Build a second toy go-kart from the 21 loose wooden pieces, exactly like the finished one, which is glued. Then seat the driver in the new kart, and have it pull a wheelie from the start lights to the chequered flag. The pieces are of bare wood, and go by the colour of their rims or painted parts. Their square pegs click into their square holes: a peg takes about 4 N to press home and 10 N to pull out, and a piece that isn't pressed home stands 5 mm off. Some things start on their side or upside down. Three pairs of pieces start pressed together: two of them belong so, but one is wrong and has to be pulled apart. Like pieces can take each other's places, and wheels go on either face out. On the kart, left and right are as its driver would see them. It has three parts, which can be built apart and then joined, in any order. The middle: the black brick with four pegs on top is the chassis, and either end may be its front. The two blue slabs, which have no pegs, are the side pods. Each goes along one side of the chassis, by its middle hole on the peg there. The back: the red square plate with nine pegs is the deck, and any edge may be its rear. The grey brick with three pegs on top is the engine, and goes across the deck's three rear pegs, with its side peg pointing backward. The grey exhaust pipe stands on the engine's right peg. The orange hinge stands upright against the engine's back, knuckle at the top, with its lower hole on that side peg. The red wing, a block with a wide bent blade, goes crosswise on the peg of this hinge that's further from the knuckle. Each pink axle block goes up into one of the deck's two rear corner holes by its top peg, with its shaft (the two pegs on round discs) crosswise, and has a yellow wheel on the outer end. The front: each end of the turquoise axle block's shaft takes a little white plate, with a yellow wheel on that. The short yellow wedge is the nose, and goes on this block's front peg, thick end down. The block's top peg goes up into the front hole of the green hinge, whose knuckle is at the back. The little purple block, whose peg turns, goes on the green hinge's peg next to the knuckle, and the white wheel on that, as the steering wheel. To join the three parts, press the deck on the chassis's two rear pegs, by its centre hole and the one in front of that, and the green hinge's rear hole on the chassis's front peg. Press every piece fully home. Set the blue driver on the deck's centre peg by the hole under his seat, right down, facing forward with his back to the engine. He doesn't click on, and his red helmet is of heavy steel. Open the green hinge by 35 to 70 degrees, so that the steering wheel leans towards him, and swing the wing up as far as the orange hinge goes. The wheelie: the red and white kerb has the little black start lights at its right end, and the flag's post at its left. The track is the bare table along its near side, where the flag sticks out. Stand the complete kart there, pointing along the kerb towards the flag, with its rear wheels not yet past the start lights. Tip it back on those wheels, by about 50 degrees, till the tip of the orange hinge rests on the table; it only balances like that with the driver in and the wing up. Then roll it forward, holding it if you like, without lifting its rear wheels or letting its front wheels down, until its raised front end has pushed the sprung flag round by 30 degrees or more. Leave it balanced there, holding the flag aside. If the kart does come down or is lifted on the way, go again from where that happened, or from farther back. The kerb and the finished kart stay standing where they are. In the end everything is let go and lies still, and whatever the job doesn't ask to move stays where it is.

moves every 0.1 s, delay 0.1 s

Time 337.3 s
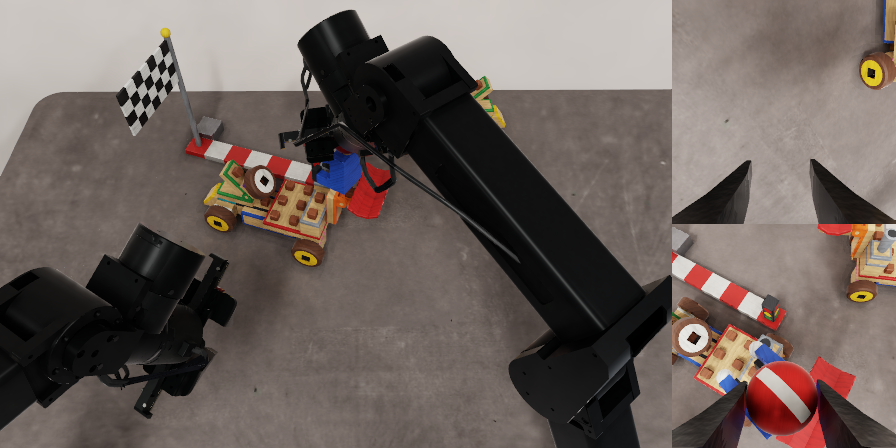C554 R505619368488578561598500520040 L470642310525590536545456578033

R458511523511482504490
R469515522510486504490
R478517519509489504490
R488509512508493504490
R493498509507497504490
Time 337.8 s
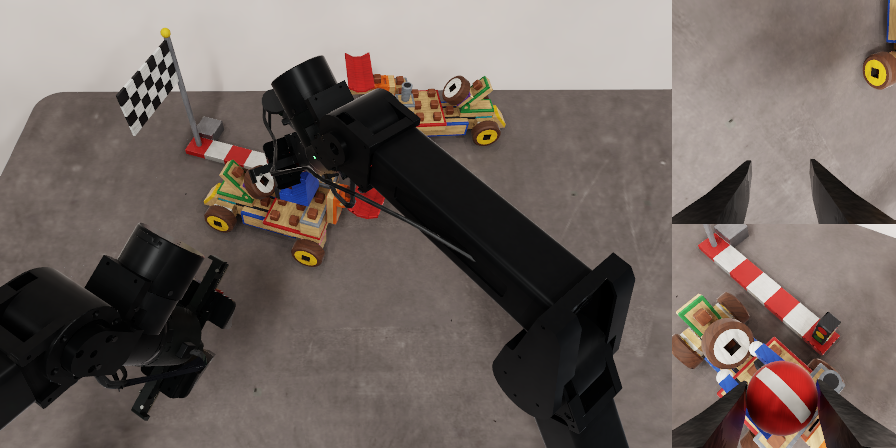C554 R492635374474575560591498542040 L470642309525590535545457578033

R496486507507499504490
R495480507507500505490
R496480506506500504490
R496481506505500504490
R496481505505500504490
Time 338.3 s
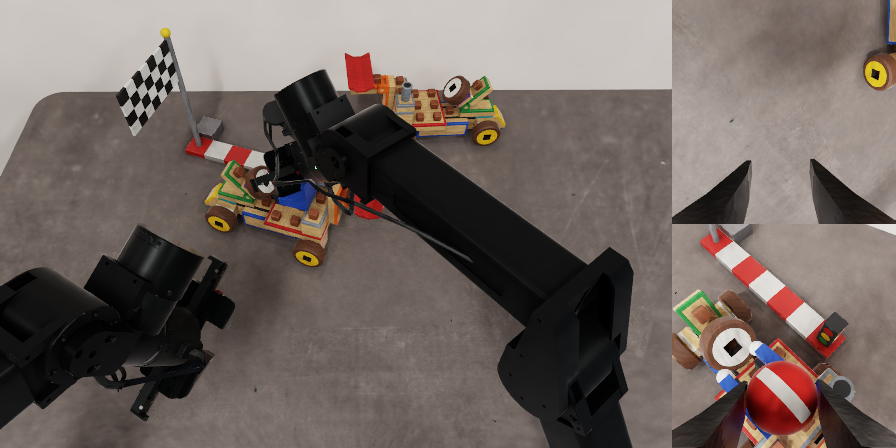C554 R491638374472574561590498543040 L470641309525590535545457578033

R496482505505500504490
R497486504504500503490
R498490503503500502490
R499494502
R500498501
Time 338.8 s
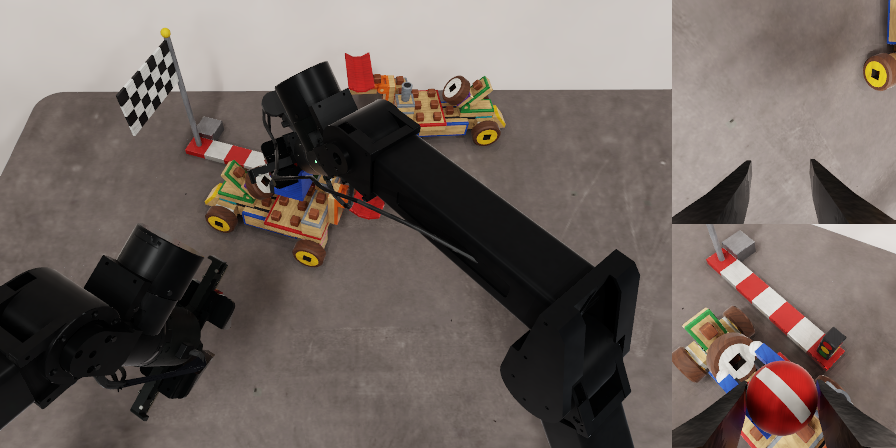C554 R490634375470571564590499543040 L470641309525590535545457578033

hold
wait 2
R500507500
R500514500
R500517500501500500490
R500514500
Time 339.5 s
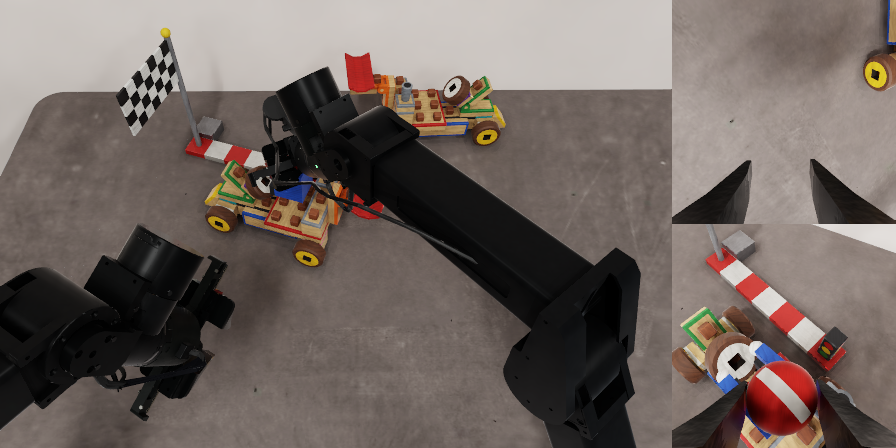C554 R490636375470571564590499543040 L470641309525590535545457578033

R500509500
R500503501
R500504501
R500507500
R501510499
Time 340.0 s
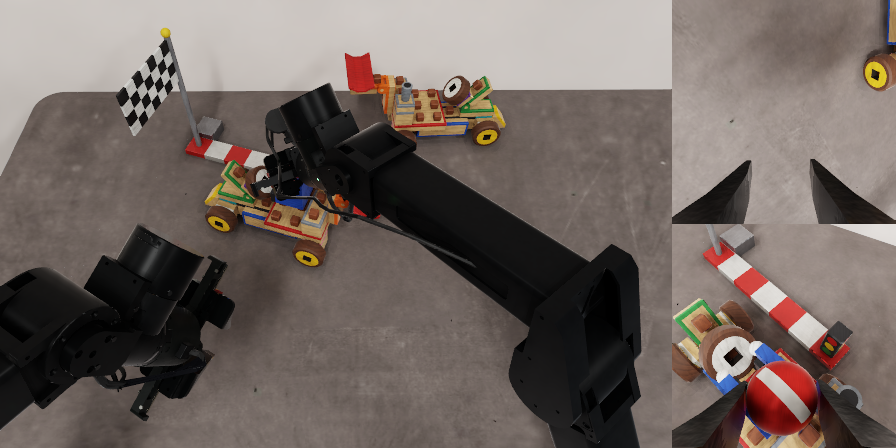C554 R490640375469570565590500543040 L470641309525590535545457578033

R501509500
R500504500
hold
hold
hold
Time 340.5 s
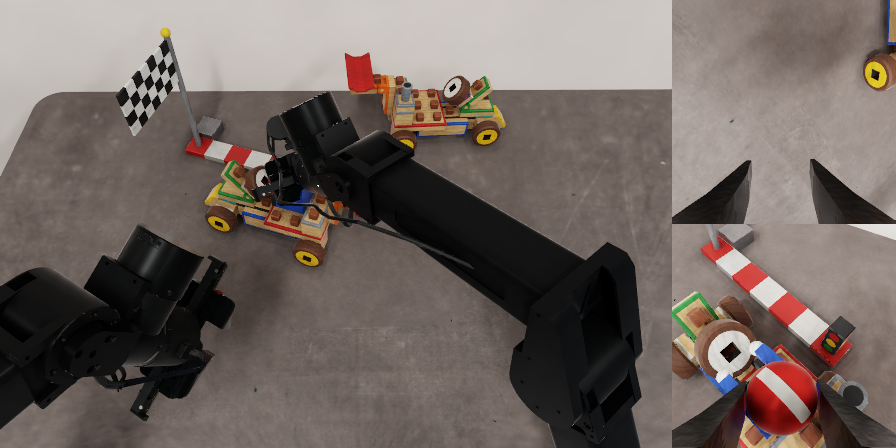C554 R490642375469570565590499543040 L470641309525590535545457578033

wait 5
R500502501
R500503501
R500506501
R500508501
R500507500
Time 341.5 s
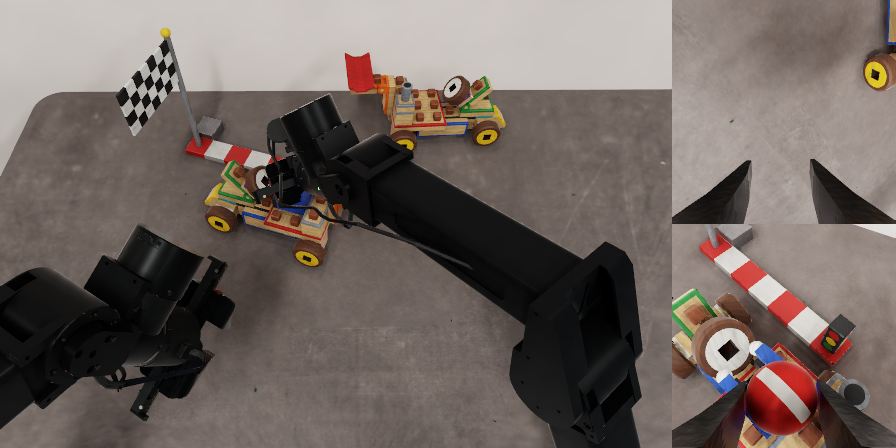C554 R490643375470570565590499543040 L470641309525590535545457578033

R500507500
R500509500
R500506500
R500503501
R500502501
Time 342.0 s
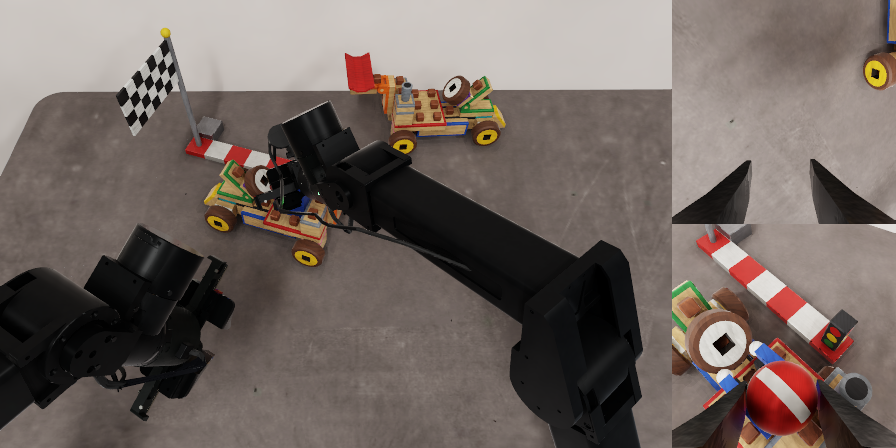C554 R491646375470570565590499543040 L470641309525590535545457578033

R500502501
R500502500
R500502500
R500502500
hold
R500502500
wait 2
L497503513509511503510
R500500500 L493506525518521507510
R500500500500500500514 L489510542525528511514
R500499500500500500509 L487512553528530513510
R500500499500500500505 L488514558529530514514
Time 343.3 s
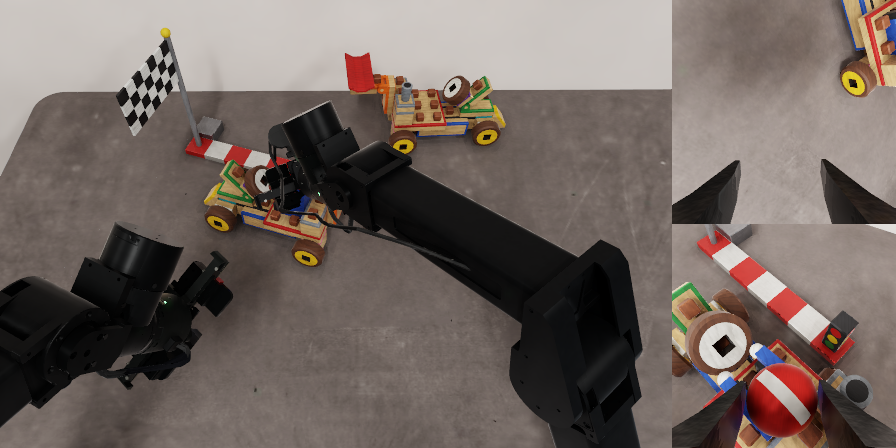C554 R490645376469569566590499543046 L465645320526584548566449554048

R502504497 L490514558528529514510
R505501491497500498500 L491514558528527515514
R508497485497500498500 L491514557528525516510
R509489480498500498500 L493516556528523518505
R508484478 L494517556528522519500
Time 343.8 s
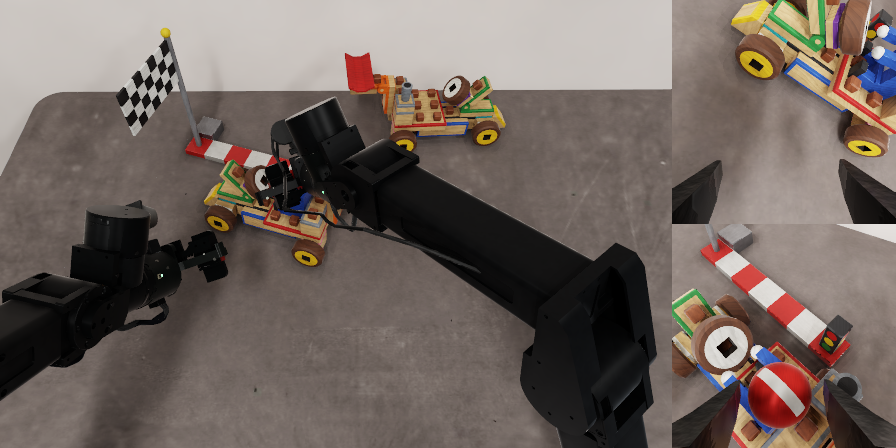C554 R492641374469568566590500543049 L456655347528568567591459504068

R510482473497500498500 L497522553528521520500
R513481469495500498500 L499525551528520520500
R523490458491499497500 L505518535520514513500
R530499448487499496500 L508511520512508506500
R534512445484498495500 L508502509506504501500
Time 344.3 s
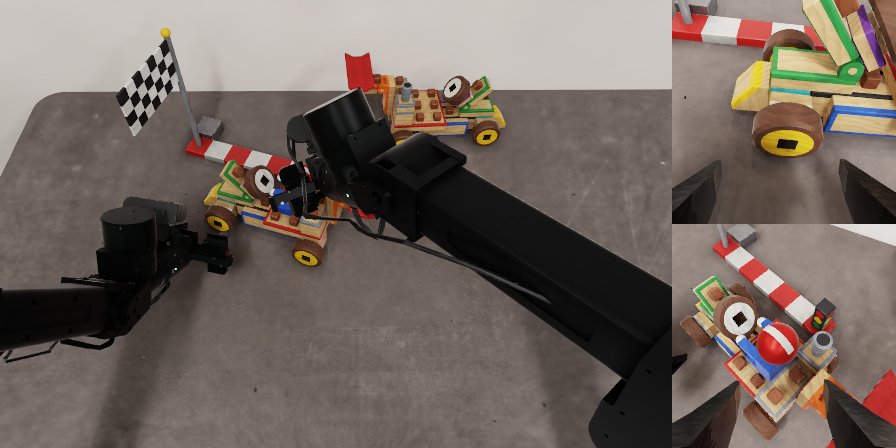C554 R499630360469571564590500544049 L453668367529553580595491471069

R536520446484498495500 L506500503503503499500
R537526447483498495500 L505499500502502498500
R537527448483498495500 L505500500
R530524456484498495500 L505501499
R525522464485498495500 L505502498
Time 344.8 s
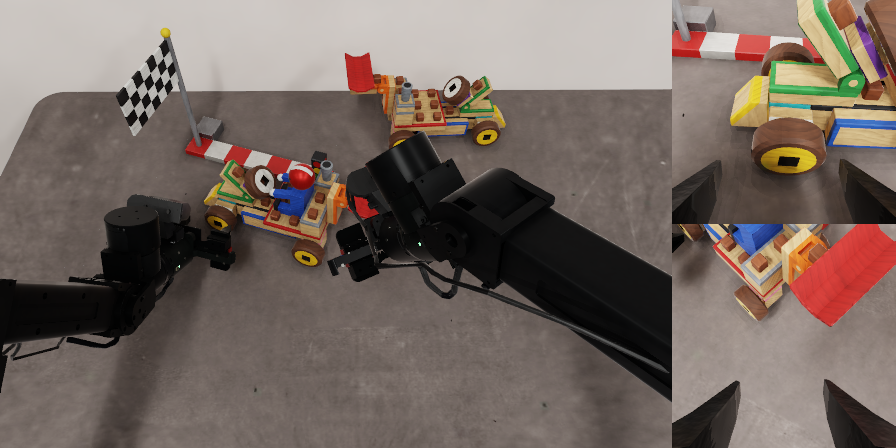C554 R517637338473585546589504545049 L453668369530550581595493469069

R514515478490499497500 L504501498
R507508487494499498500 L503501499
R502504493497499499500 L501501499
R502503494497499499500
R503503494497499499500
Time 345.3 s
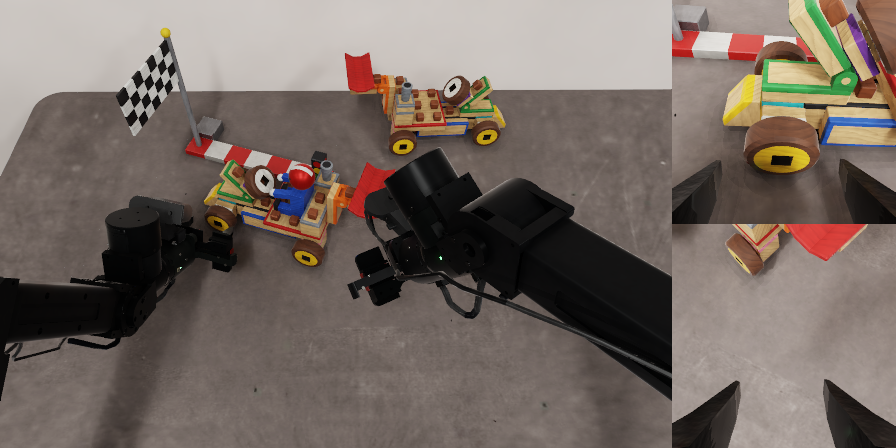C554 R521641332475589538589506546049 L454668369532549581594492468069

R503503494497500499500
R502503496
R501502498
R500501498
hold
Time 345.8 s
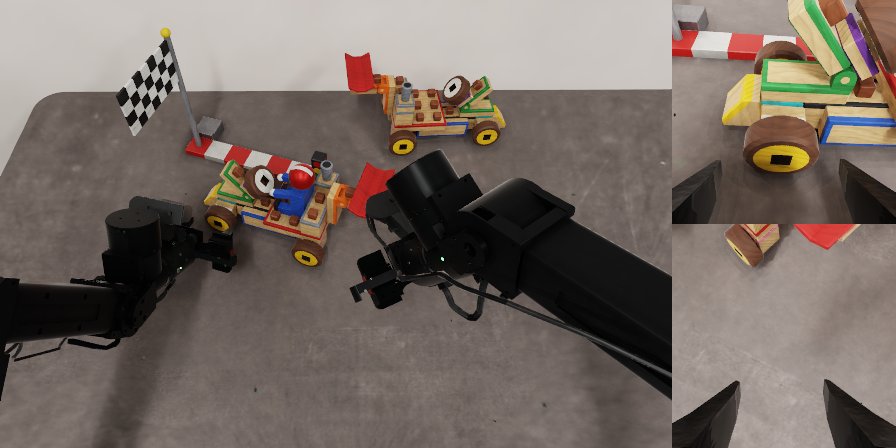C554 R522642331476590536589506546049 L454669369532549581594492468069

hold
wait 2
L502504504500500501500
L504508507499501501500
L503506507
L503503507
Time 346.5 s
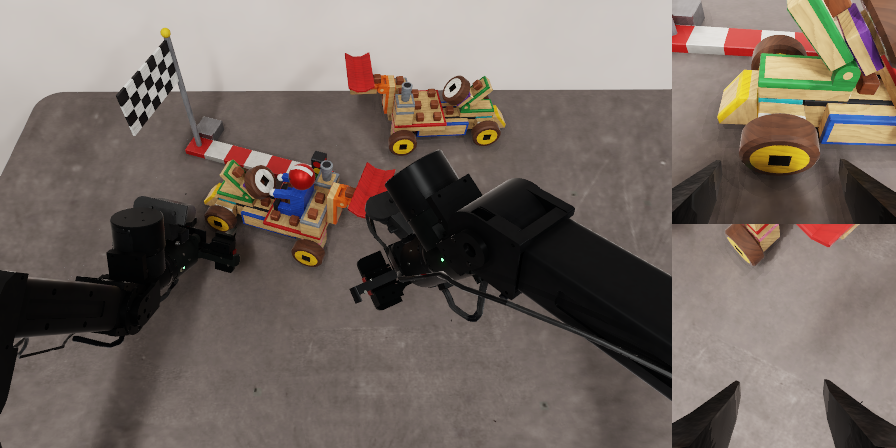C554 R522642331476590535589506546049 L455671370532550580594492467069

L503503508
L504504507
L503504507
L502503505
L501503505
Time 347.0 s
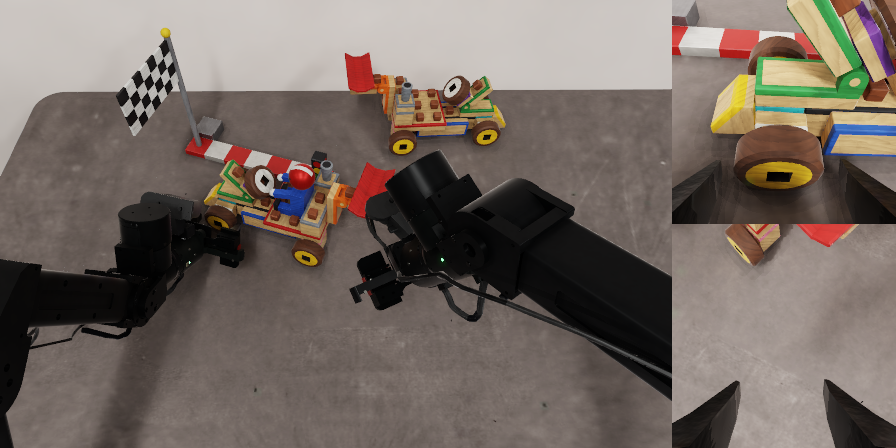C554 R522642331476590535589506546049 L456672373533550580594492467069

L502503506
L502502505
L501501503
L500501502
L500501502500499501491
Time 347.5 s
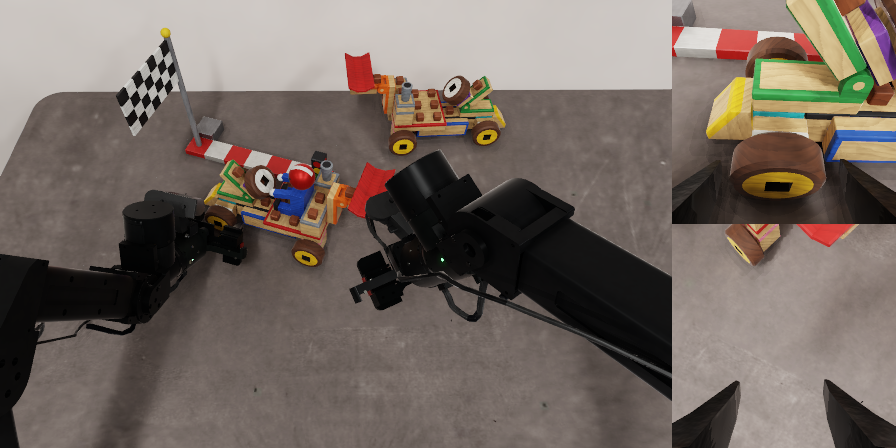C554 R522642331476590535589506546049 L457673375533550580594492466069

L499501502500499501491
L499500502500499501494
hold
hold
hold
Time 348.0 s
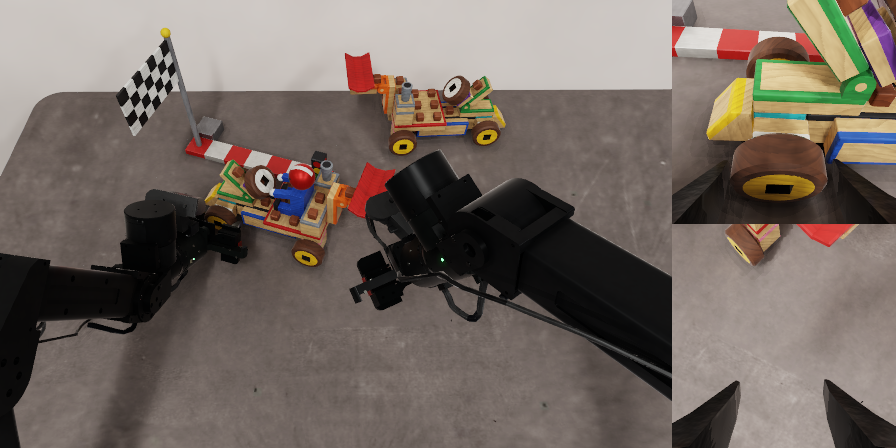C554 R522642331476590535589506546049 L457673375532550580594492467060

L500500500500500500479
L500500500500500500479
L501500500500501499488
L501500500500501499488
L501500500500501500488
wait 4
L501498499
L501495499
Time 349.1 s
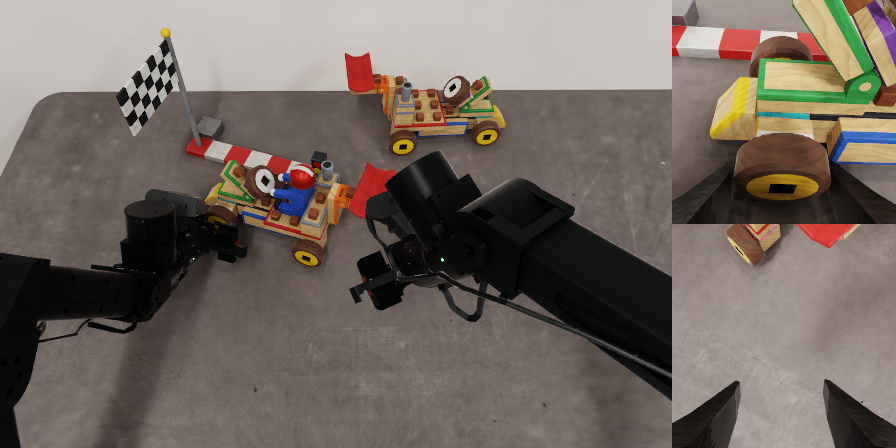C554 R522642331476590535589506546049 L457673375532550580594493467051

L501489499
L502483499
L503474500
L505467502503500499490
L508462502504500499490
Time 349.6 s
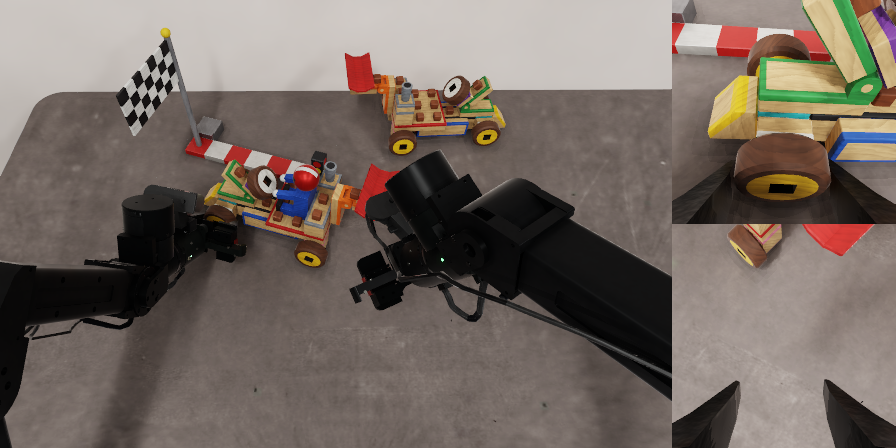C554 R522642331476590535589506546049 L457670374532554578594492467051

L510461501504500499490
L512462499503500499490
L512463498
L513467497
L514470496
